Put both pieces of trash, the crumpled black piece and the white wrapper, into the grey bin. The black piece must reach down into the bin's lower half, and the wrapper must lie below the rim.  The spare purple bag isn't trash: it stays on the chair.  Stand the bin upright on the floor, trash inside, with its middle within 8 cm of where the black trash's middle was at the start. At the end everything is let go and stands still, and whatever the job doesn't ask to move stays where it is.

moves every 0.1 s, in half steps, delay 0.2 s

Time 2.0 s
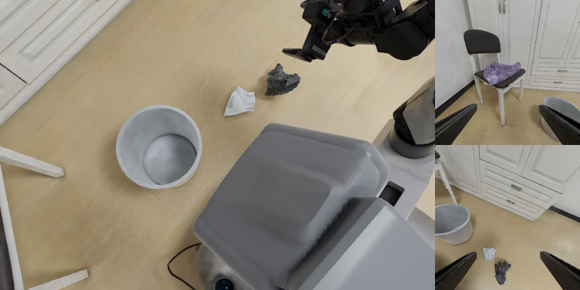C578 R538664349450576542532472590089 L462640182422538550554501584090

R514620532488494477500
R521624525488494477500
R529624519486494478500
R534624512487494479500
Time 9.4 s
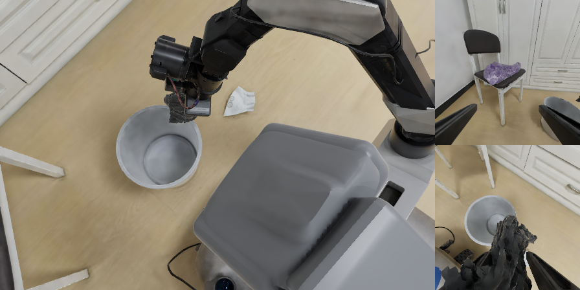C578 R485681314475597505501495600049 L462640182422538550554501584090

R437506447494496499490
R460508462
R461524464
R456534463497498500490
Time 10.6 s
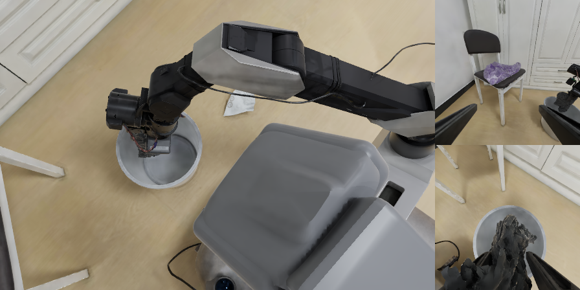C578 R464698297475597500498499600049 L462640182422538550554501584090

R511568502
R513568501
R506574501
R504586502
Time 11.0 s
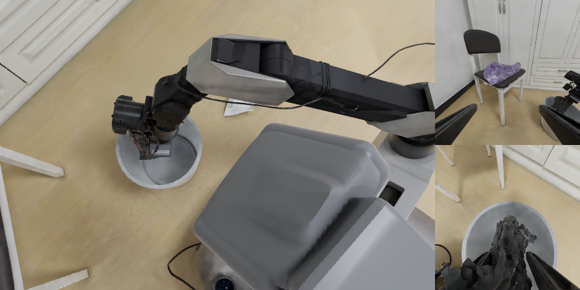C578 R463710298474597500498499600049 L462640182422538550554501584090

R511568502
R508566501
R501570502
R502578503
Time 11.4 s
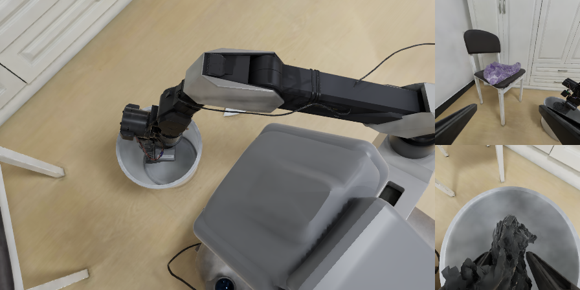C578 R464722297475597500498499600049 L462640182422538550554501584090

R510566500
R508556501
R503548500
R501544504
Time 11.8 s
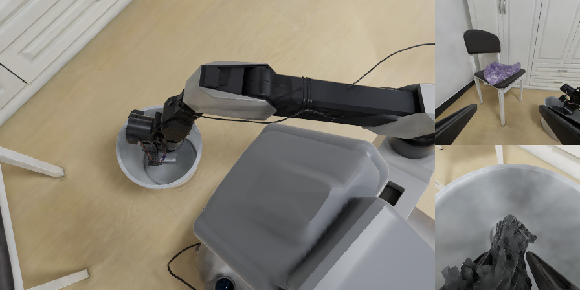C578 R464733297476597500498499600049 L462640182422538550554501584090

R507540502
R504534502
R501526502
R502524503
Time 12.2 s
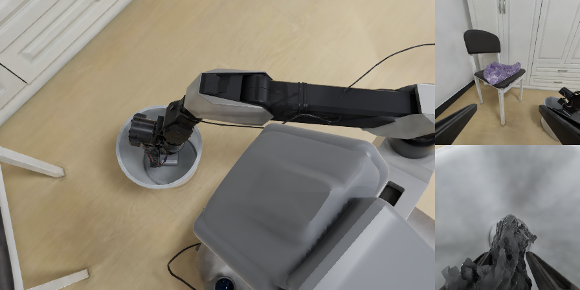C578 R464739297475597500498499600049 L462640182422538550554501584090

R504524502
R504522502
R504522502
R506516501
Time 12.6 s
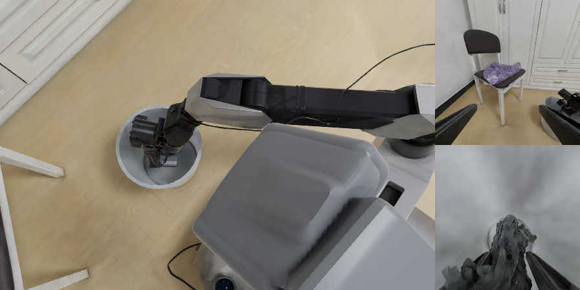C578 R463742297475597500498499600049 L462640182422538550554501584090

R505512504
R504506502
R502504503
R502504503
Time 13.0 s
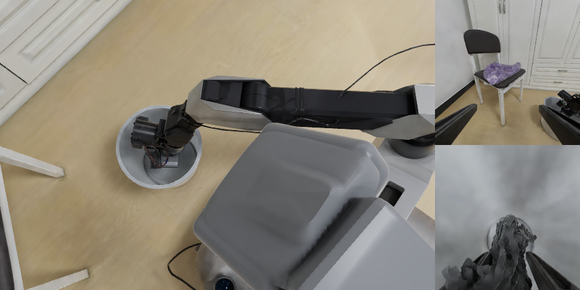C578 R464744297475597500498499600049 L462640182422538550554501584090

R502504503
R501504502
hold
hold
hold
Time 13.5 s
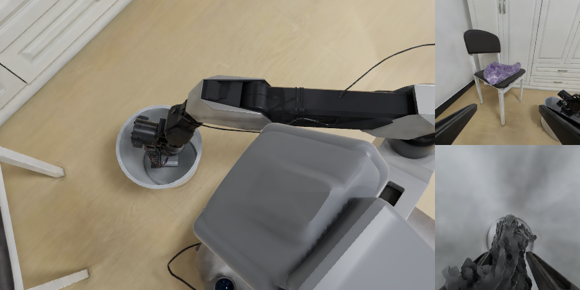C578 R464744298475597500498499600049 L462640182422538550554501584090

hold
R503500500500500500540
R503498500500500500540
R503474500500500500533
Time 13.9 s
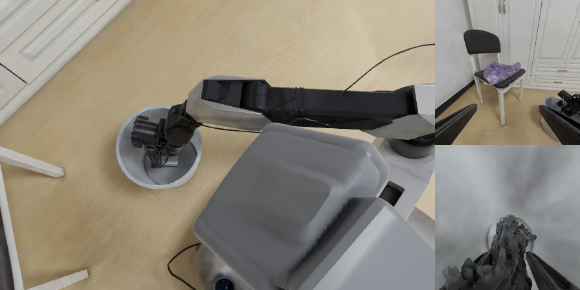C578 R464744298475597500498500600055 L462640182422538550554501584090

R502452499500500500514
R498410501
R494384502501504504500
R502376516501516504500
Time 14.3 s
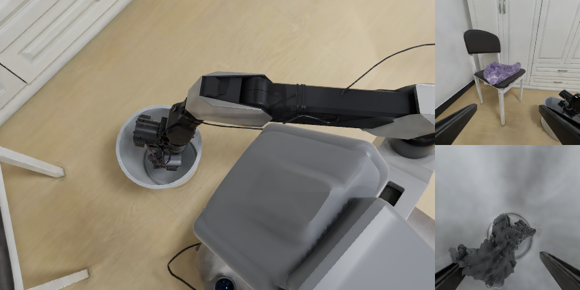C578 R467740298478598499498500600088 L462640182422538550554501584090

R509380533501528504500
R530398558502534503500
R540410575502536503500
R549420588503538500500
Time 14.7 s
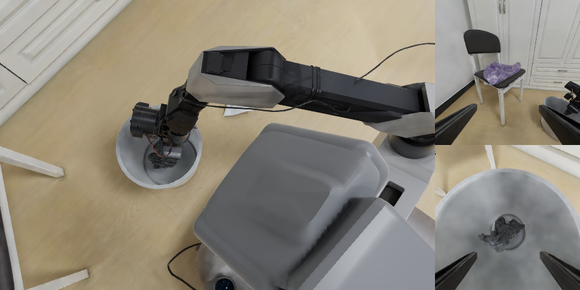C578 R470723301479598501511501599088 L462640182422538550554501584090

R551420589503538500500
R549422588502536503500
R551422587502536503500
R530446558502524503500
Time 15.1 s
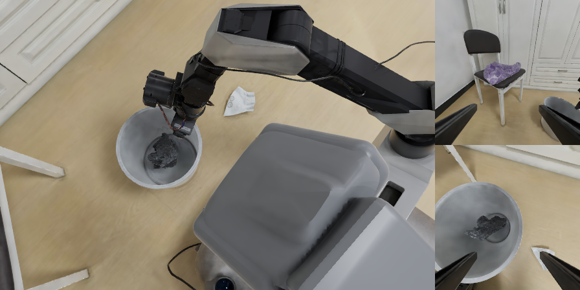C578 R481710315482598507535500594088 L462640182422538550554501584090

R508470524502510503500
R500488503
R500496497
R500496497
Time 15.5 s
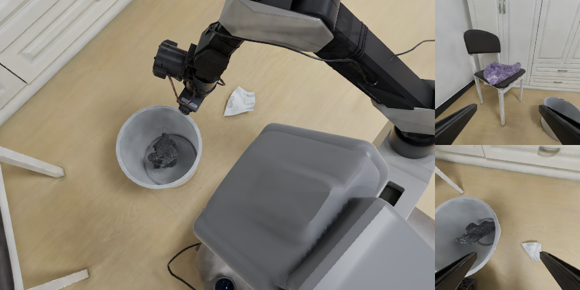C578 R486702325481598511548500588088 L462640182422538550554501584090

R500496497
R500496497
R499496498
hold
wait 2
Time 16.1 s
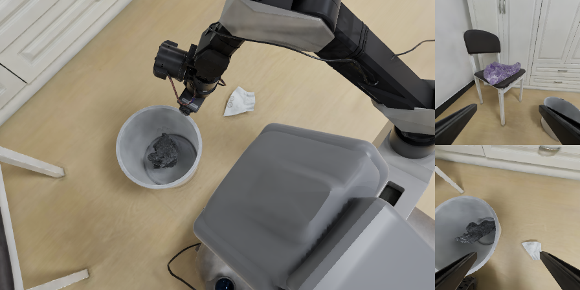C578 R486702325481598510547500588088 L462640182422538550554501584090

hold
R500514507499506498500
R508552529496522498500
R524606559496544495500
R550660592494564492500
R581694607493576490500
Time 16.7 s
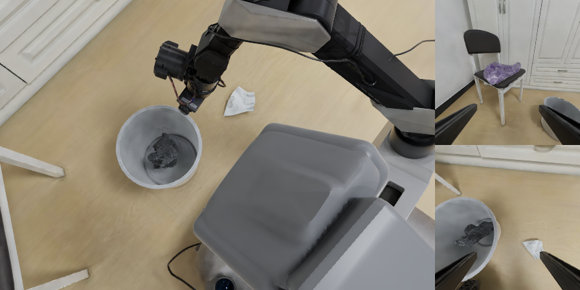C578 R487709328482598511560502580088 L462640182422538550554501584090

R612708609495582489500
R636704598495582489500
R642682579495574489500
R630646556496558491500
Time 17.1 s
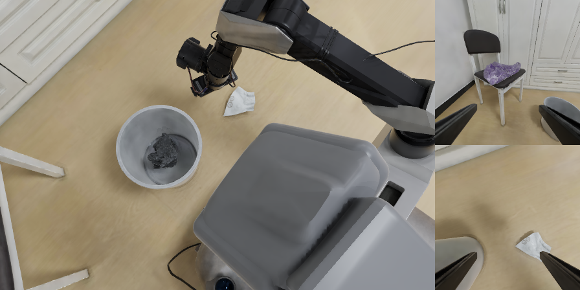C578 R498738345490598515590503543088 L462640182422538550554501584090

R591596533498536494500
R549548513498514497500
R514516505
R499502506
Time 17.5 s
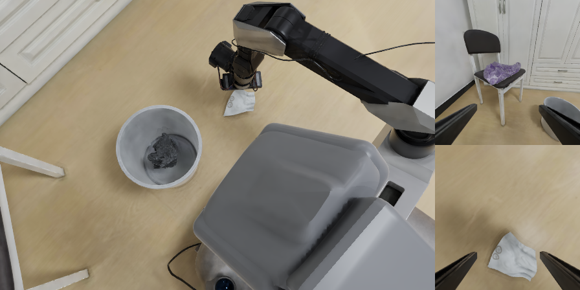C578 R519762354500599514600499509088 L462640182422538550554501584090

R499502506
R498502504
hold
hold
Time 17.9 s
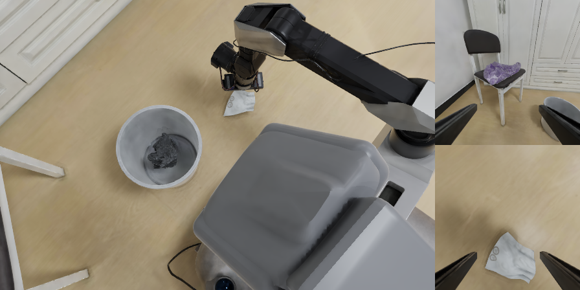C578 R519762355499599514600500509088 L462640182422538550554501584090

hold
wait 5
R498510501
R494536502
R494564502
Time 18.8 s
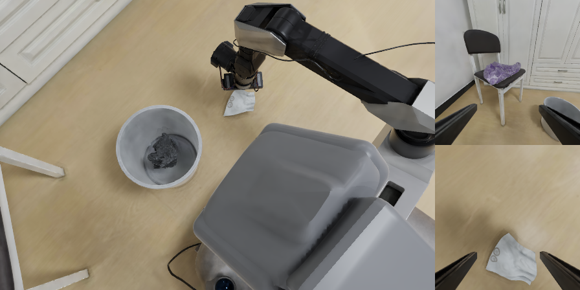C578 R518762355498599514600501509088 L462640182422538550554501584090

R501584494
R508584487
R513564483
R512534486
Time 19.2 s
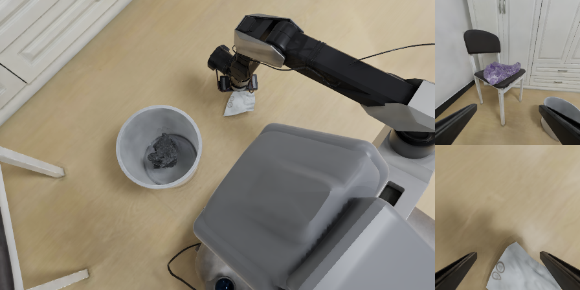C578 R515772357497599515600502509088 L462640182422538550554501584090

R506512491
R499502496
hold
hold
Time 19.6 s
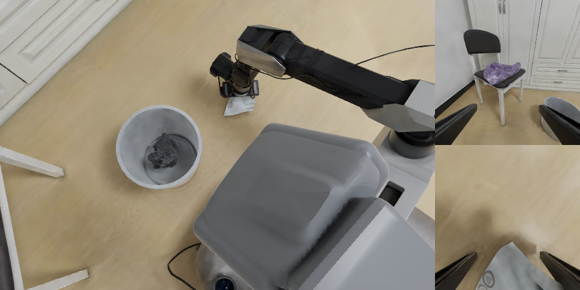C578 R517779356498599514600501509088 L462640182422538550554501584090

hold
R499500498500500500494
R499500498500500500494
R499498498500500500488
R499498498500500500488
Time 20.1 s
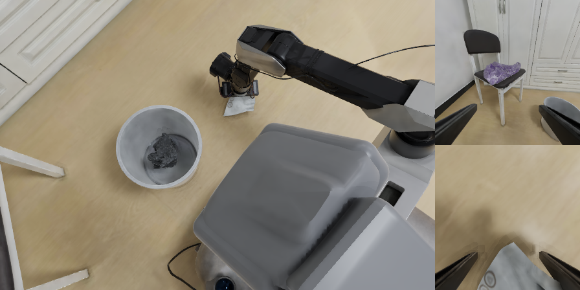C578 R517779356498599514600500509085 L462640182422538550554501584090

R500500500500500500488
R500500500500500500488
R500500500500500500488
R500500500500500500488
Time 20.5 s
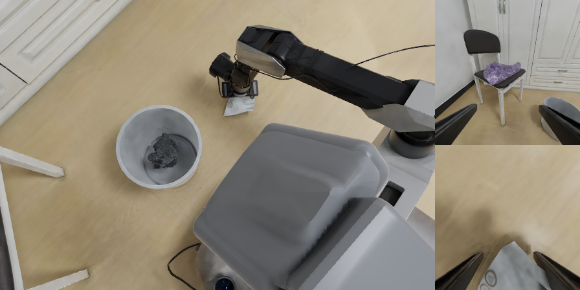C578 R517779355498599514600501509066 L462640182422538550554501584090

R501500502500500500488
R501500502499500498488
R500500500500500500488
R500500503500500500488
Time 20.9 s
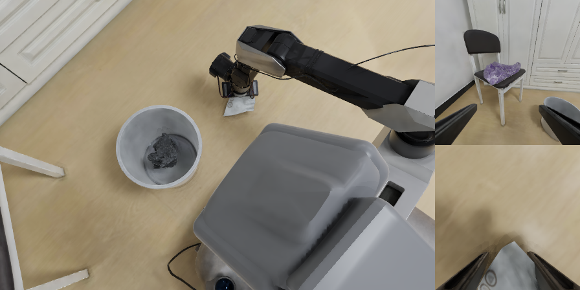C578 R517779355499599514600500509049 L462640182422538550554501584090

R501500502500500500488
R501500502500500500488
R502500499500500500488
R500500500500500500488
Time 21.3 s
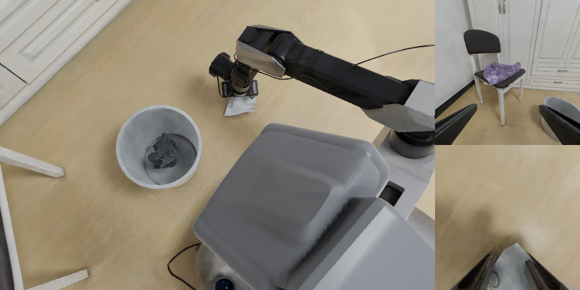C578 R517779355498599514600500509031 L462640182422538550554501584090

R500500500500500500488
R500500500500500500494
R500500500500500500494
R494476495502492499494
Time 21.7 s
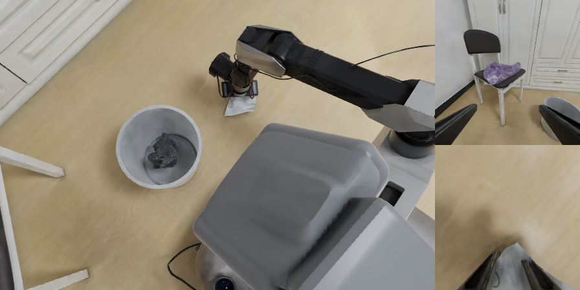C578 R517779355498599514600500509028 L462640182422538550554501584090

R489452488503482498504
R475414483506472498500
R463390483507466500500
R457376482506462501500
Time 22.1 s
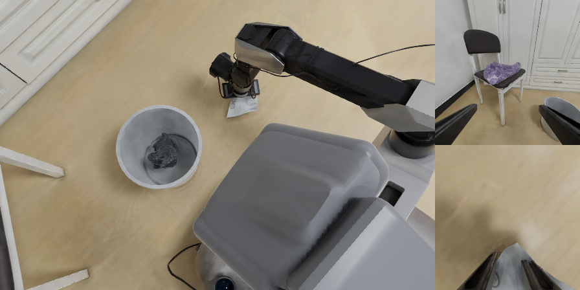C578 R518772353500599515598497520028 L462640182422538550554501584090

R455374483507462502500
R456378480508464504500
R454382474508464504500
R452386468507464502500
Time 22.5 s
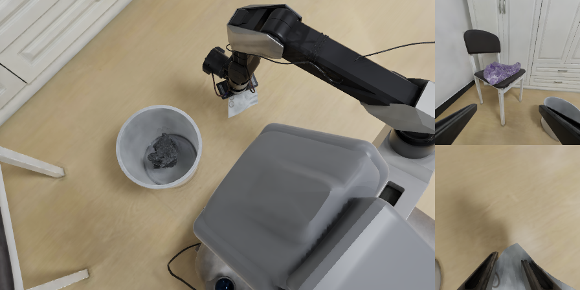C578 R512751349497598518589495544028 L462640182422538550554501584090

R448390463508462504500
R444396457508462504500
R442400451507462502500
R437406444507462502500
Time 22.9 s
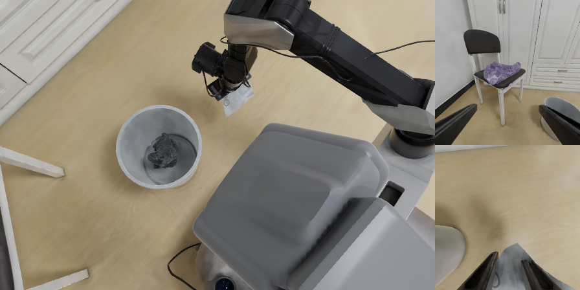C578 R505735344492598521577493563028 L462640182422538550554501584090

R434410440506462505500
R429416433506462505500
R428418432506462505500
R448446456503476508500
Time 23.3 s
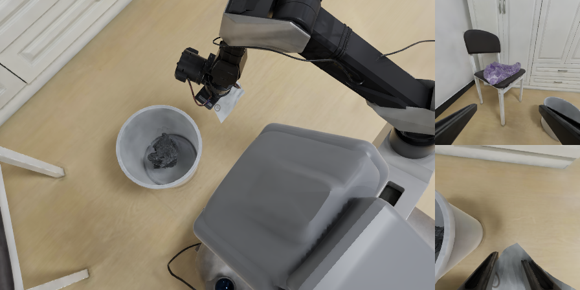C578 R494717332487597522556489582027 L462640182422538550554501584090

R475474479502492506500
R496494498
hold
hold
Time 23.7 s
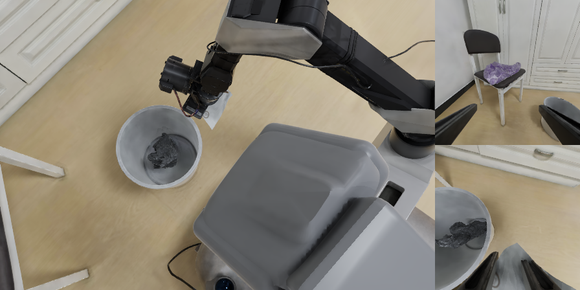C578 R488710326482596522547489587027 L462640182422538550554501584090

hold
R475498489503484500500
R451494477504470502500
R434492467504464505500
R436496463505462504500
R436498463505462504500
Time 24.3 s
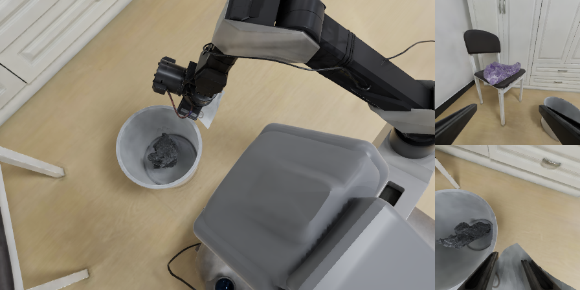C578 R480709324477595522532487594027 L462640182422538550554501584090

R437500462502462503500
R436510463502464503500
R436520463502464506500
R447544465501468504500
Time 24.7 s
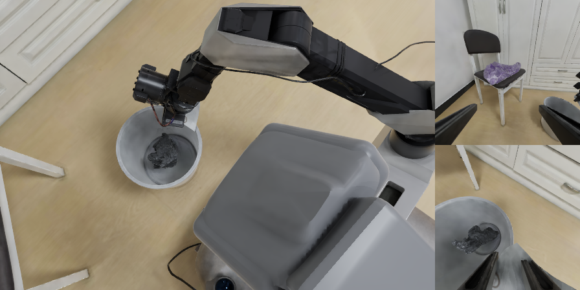C578 R467707319469593518507483598027 L462640182422538550554501584090

R460564470501474502500
R472568476500480500500
R487576482499488498500
R495582489499494498500
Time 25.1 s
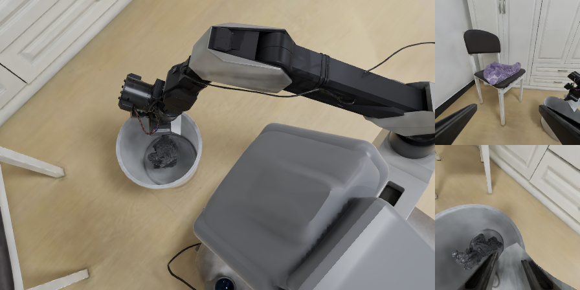C578 R457715314463592514489481598027 L462640182422538550554501584090

R502586493
R505564496
R507552500
R503544500
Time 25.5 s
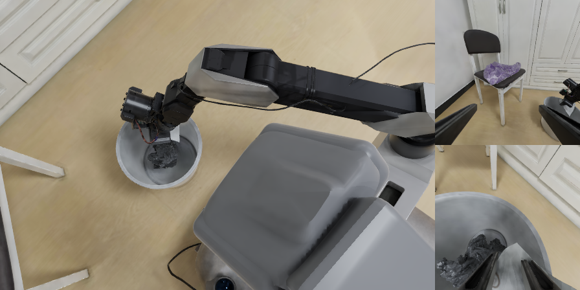C578 R457728312463592512486482597027 L462640182422538550554501584090

R500540503
R503540500
R504534502
R503526500
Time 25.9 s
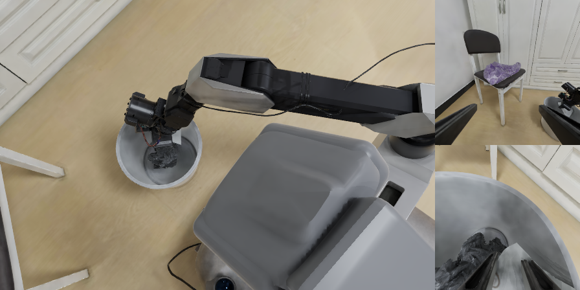C578 R456734312463592512486481597027 L462640182422538550554501584090

R503522500
R503520500
R502522503
R502520503
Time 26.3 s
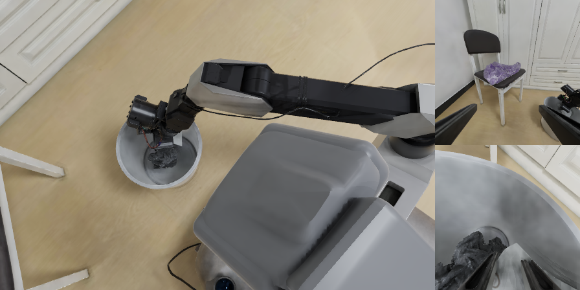C578 R457738311463592512486482597027 L462640182422538550554501584090

R502514503
R501508502
R498504501
hold
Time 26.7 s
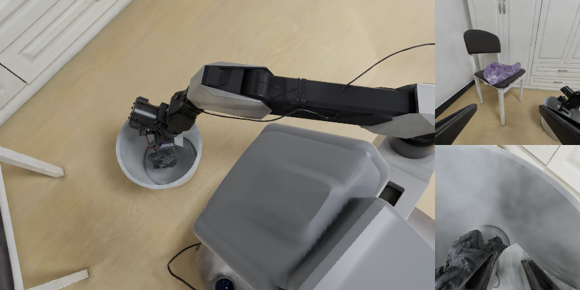C578 R457740312463592512486482597027 L462640182422538550554501584090

hold
R503504500
hold
hold
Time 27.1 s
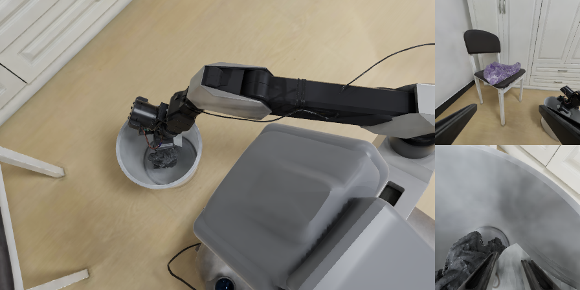C578 R456740312463592512486482597027 L462640182422538550554501584090

hold
R500500500500498500520
R500498500500498500520
R501476502500500500513
R500454500
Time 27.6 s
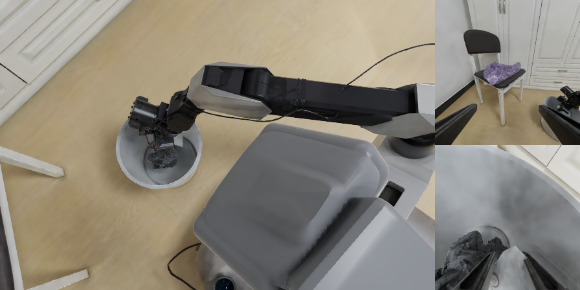C578 R456740312463592512485482597039 L462640182422538550554501584090

R497432502497512500500
R491418504494524499500
R501424502493528498500
R510434503490530497500
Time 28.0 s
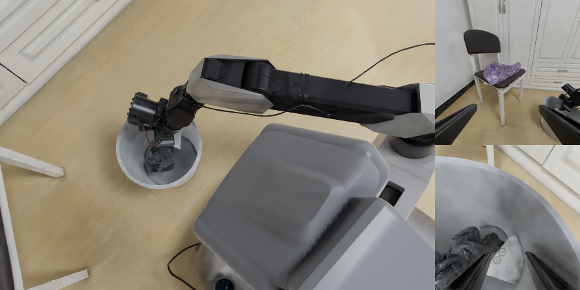C578 R458734313466593512491484598046 L462640182422538550554501584090

R525444504489532495500
R531450509490532497500
R539454513490532497500
R542454514490532497500
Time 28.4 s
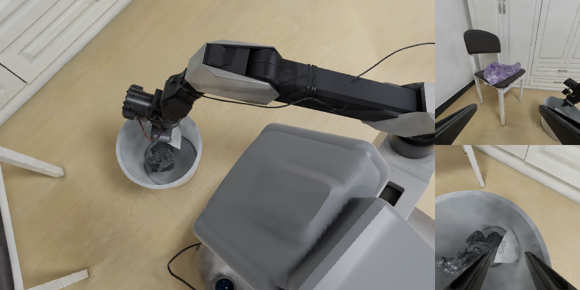C578 R462724313471595512514492599046 L462640182422538550554501584090

R542454517490532500500
R540454518490534500500
R540454518488534501500
R540454518490532503500
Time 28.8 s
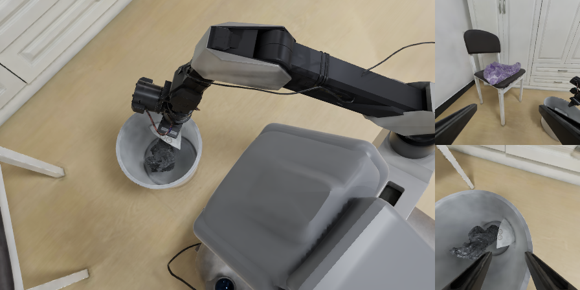C578 R473717315478597510540500592046 L462640182422538550554501584090

R543456518490532503500
R542456517488534504500
R524468512494520505500
R506480508500506503500
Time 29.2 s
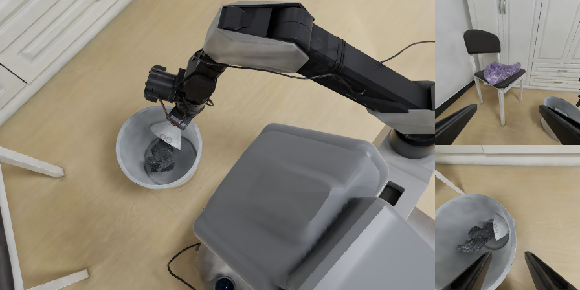C578 R481711317479598506560508579046 L462640182422538550554501584090

R497490502
R498496501
hold
hold
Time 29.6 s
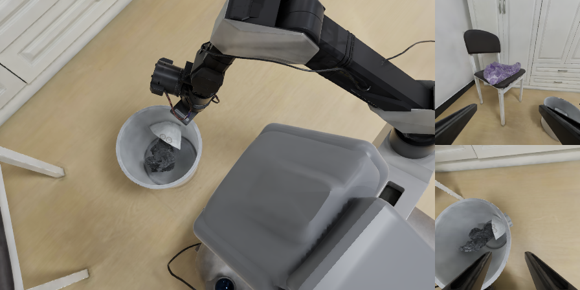C578 R482709318478597507562509578046 L462640182422538550554501584090

R498496501
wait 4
R496514501
R482548503
R478594507
R482628506
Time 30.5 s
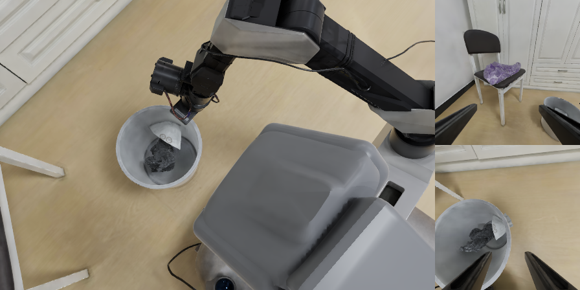C578 R481710318477597507562509578046 L462640182422538550554501584090

R495634504
R506604501
R509558499
R506524498
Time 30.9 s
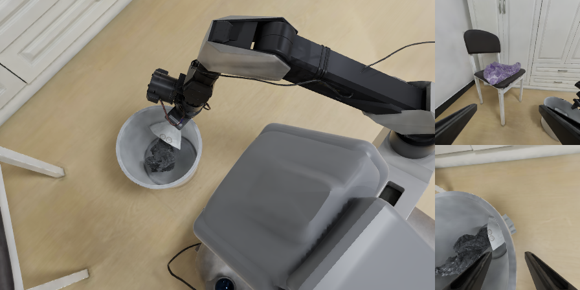C578 R477730319478597507563508578046 L462640182422538550554501584090

R500506500
hold
hold
hold
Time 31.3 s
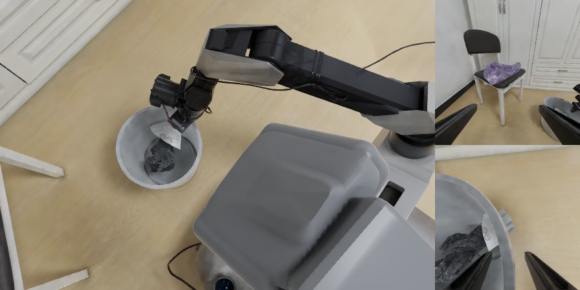C578 R478733319479598507563508578046 L462640182422538550554501584090

R500502500500500500460
R500502500500500500460
R500502500500500500468
R500502500500500500486
R500502500500500500486
